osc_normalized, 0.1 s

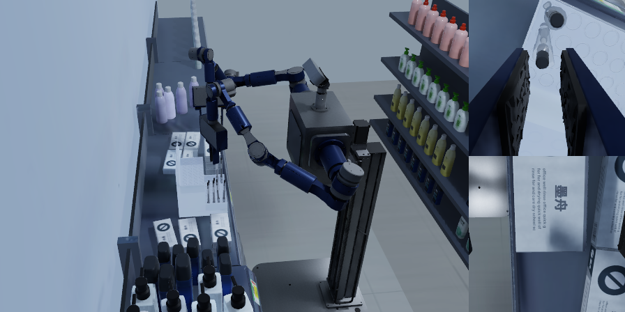R 410 -211 178, 0 26 -97, 100 0 0, 80. L 413 12 150, -1 0 -100, -38 92 1, 15. Camera 490 1562 1227, -8 -82 -56, -99 10 0

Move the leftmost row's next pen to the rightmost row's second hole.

[0.000, 0.000, 0.000, 0.000, 0.000, 0.000, -0.84, 0.006, 0.026, 0.115, 0.004, 0.000, 0.059, 0.63]
